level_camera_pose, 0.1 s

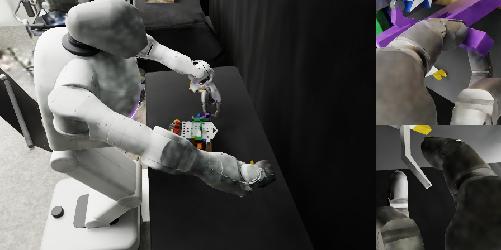R 279 962 651, -1 88 48, -100 0 -3, 26, tips -46 -78 197, -43 -110 197, -24 -78 97, -5 -82 91, 16 -87 80. L 108 969 981, -27 75 -60, 89 43 14, 9, tips -40 86 192, -41 103 193, -25 77 99, -5 79 94, 14 83 85. Camera 1058, 0 73 69, 100 0 0
R570740413499588548400500497026t500500500i500500500m500500500r500500500l500500500 L527742495473575440589543514009t500500500i500500500m500500500r500500500l500500500

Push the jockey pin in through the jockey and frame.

R570740413499588548400500497028i500501500 L527742495473575440589544514000t500499500
